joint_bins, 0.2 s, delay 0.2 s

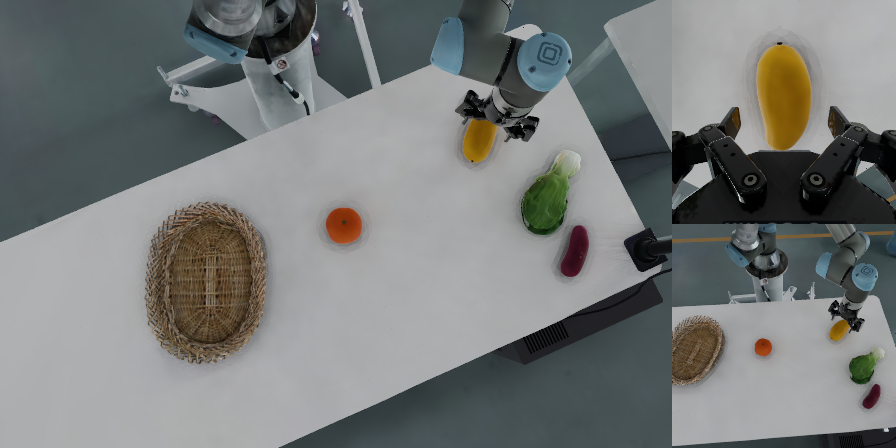R joints 165 -109 -111 -50 90 96, 272 485 60, 0 0 -100, -36 -93 0, 88. Camera 633 205 1073, -15 -1 -99, -6 100 0

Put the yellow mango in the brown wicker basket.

128 124 126 134 128 128 255
